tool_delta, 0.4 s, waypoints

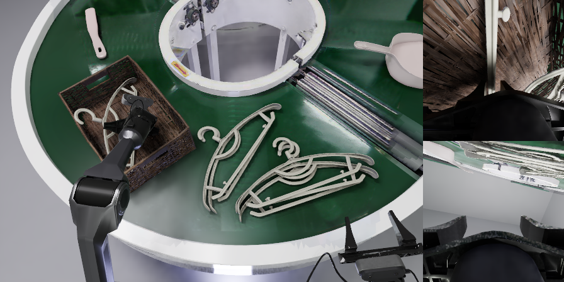R 300 715 179, -5 8 100, -97 24 -7, 85. L -310 843 513, -45 77 45, -88 -47 -8, 20. Camera 879, -6 87 48, 100 7 0

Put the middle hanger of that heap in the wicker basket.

L467515437500500500499
